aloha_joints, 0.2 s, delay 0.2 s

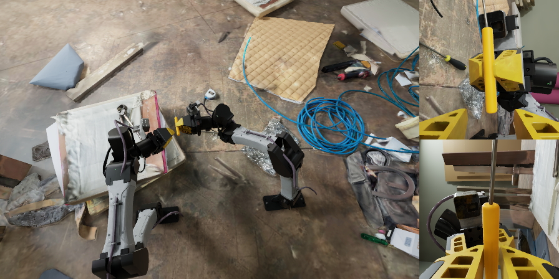R joints 42 118 82 45 -53 99, 319 156 287, -9 99 11, -3 11 -99, 11. L joints 4 56 55 -31 54 -51, 272 191 300, 55 -77 -32, 1 -38 93, 37. Camera -43 80 902, 42 -6 -90, -11 -99 1
[0.063, 0.983, 0.967, -0.549, 0.942, -0.889, 0.39, 0.731, 2.053, 1.435, 0.789, -0.922, 1.725, 0.12]

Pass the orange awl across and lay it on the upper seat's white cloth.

[0.003, 1.052, 0.970, -0.489, 0.943, -0.908, 0.38, 0.731, 2.053, 1.435, 0.789, -0.922, 1.725, 0.00]
